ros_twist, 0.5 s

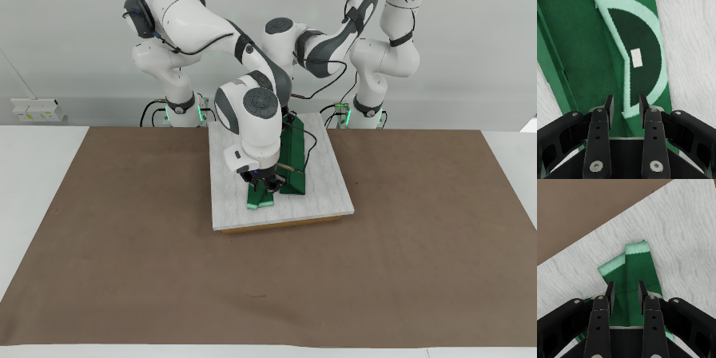R 560 -46 145, -8 1 -100, -37 -93 2, 32. L 334 -11 149, 8 -2 -100, -32 -95 -1, 32. Camera 1059 -38 880, -59 1 -81, 0 100 2

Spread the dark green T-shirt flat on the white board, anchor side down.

right_twist: {linear: {x: -0.001, y: -0.001, z: -0.044}, angular: {x: 0.00, y: 0.00, z: 0.00}}
right_gripper: {position: 0.031}
left_twist: {linear: {x: 0.001, y: 0.002, z: -0.045}, angular: {x: 0.00, y: 0.00, z: 0.00}}
left_gripper: {position: 0.032}
